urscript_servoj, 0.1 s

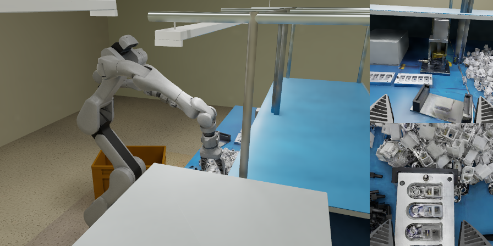R joints 49 -29 -149 -50 62 3 55, 622 -256 55, 5 24 -97, 100 -4 4, 92. L joints 127 -15 -6 -163 2 16 -17, 337 260 199, 93 0 -36, 1 -100 2, 119. Camera 993 -1658 848, -33 88 -34, 94 35 0
servoj([0.8599, -0.4999, -2.5939, -0.8811, 1.0751, 0.0452, 0.9656]) # right
rq_move(60) # right
servoj([2.2186, -0.2670, -0.1062, -2.8431, 0.0370, 0.2753, -0.2960]) # left
rq_move(2) # left

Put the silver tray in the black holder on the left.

servoj([0.8607, -0.5012, -2.5937, -0.8864, 1.0769, 0.0420, 0.9650]) # right
